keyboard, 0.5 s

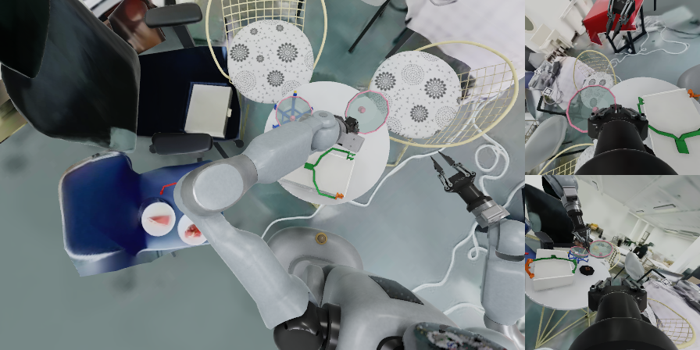R 554 898 170, -39 37 84, 75 -40 52, 25. L 321 949 263, 59 78 21, -32 46 -83, 5. Camera 1141, 0 99 12, 100 0 0

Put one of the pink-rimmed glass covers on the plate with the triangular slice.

R> a28 r34 w57 i3 q6 l6 x1 L> d45 r10 s11 i8 e10 j2 x5
